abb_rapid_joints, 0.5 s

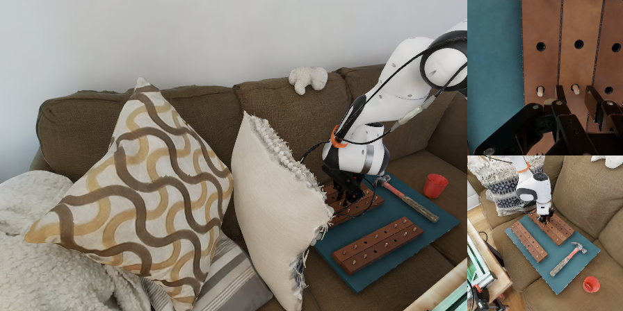R joints 18 61 -11 -113 53 169 47, 506 -13 95, -1 -1 -100, 100 5 -1, 28. Camera 1 733 880, 70 -37 -60, -43 -90 5
MoveAbsJ [17.8,60.8,-11.3,-113.1,52.6,168.6,47.0], vmax, fine, tool0;
g_MoveTo 28.1;

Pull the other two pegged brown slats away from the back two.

MoveAbsJ [16.3,62.2,-9.9,-111.6,53.1,169.8,46.3], vmax, fine, tool0;
g_MoveTo 28.4;
